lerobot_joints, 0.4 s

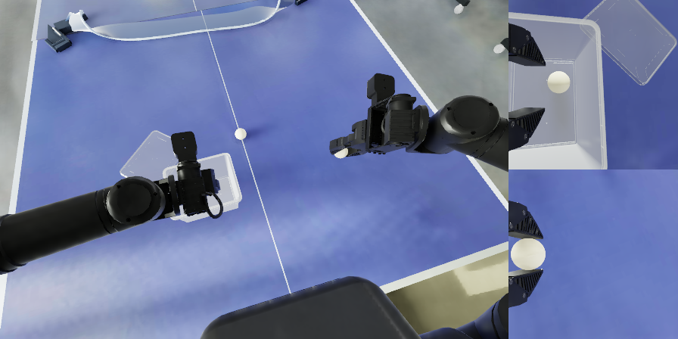R joints -67 -86 71 -122 -152 25 -64, 417 -328 127, 30 5 -95, -34 -93 -15, 39. L joints -94 43 -104 -123 151 7 85, 417 97 104, 30 13 -95, -1 -99 -14, 54. Camera 148 12 747, 41 -12 -91, -27 -96 0
{"right_j1.pos": -67.0, "right_j2.pos": -86.0, "right_j3.pos": 71.1, "right_j4.pos": -121.7, "right_j5.pos": -151.6, "right_j6.pos": 25.4, "right_j7.pos": -63.7, "right_grip.pos": 36, "left_j1.pos": -94.1, "left_j2.pos": 43.5, "left_j3.pos": -103.6, "left_j4.pos": -123.5, "left_j5.pos": 151.3, "left_j6.pos": 7.1, "left_j7.pos": 84.5, "left_grip.pos": 50}

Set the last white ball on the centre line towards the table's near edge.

{"right_j1.pos": -65.8, "right_j2.pos": -91.7, "right_j3.pos": 72.4, "right_j4.pos": -118.9, "right_j5.pos": -146.6, "right_j6.pos": 26.8, "right_j7.pos": -58.1, "right_grip.pos": 32, "left_j1.pos": -93.2, "left_j2.pos": 35.3, "left_j3.pos": -112.5, "left_j4.pos": -113.8, "left_j5.pos": 146.9, "left_j6.pos": 5.3, "left_j7.pos": 82.8, "left_grip.pos": 49}
